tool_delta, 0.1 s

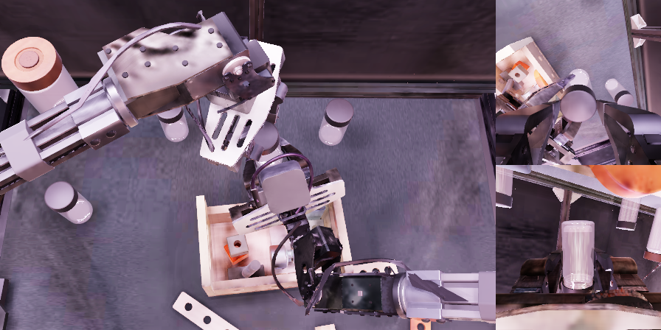R 23 603 261, -30 21 93, -93 15 -33, 35. L 16 554 257, 14 99 8, 37 -13 92, 45. Camera 752, 0 93 36, 100 0 0

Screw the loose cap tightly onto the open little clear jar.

R500500499500500500465 L499503514500500500495
